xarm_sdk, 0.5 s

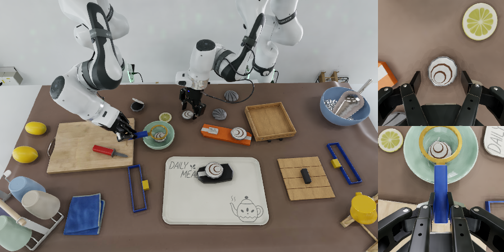R 502 -242 86, -9 49 -87, 98 21 1, 20. L 351 -12 24, 13 -17 -98, -78 -63 1, 71. Camera 1044 -44 891, -58 3 -81, 3 100 1
right.set_servo_cartesian([502.1, -241.9, 86.2, 179.2, -29.6, 102.2])
right.set_gripper_position(193)
left.set_servo_cartesian([350.8, -12.4, 24.1, 179.6, -12.1, -51.0])
left.set_gripper_position(687)

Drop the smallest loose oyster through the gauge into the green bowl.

right.set_servo_cartesian([502.2, -241.8, 86.2, 179.2, -29.6, 102.3])
right.set_gripper_position(3)
left.set_servo_cartesian([352.9, -18.2, 21.6, 179.9, -11.9, -50.7])
left.set_gripper_position(681)
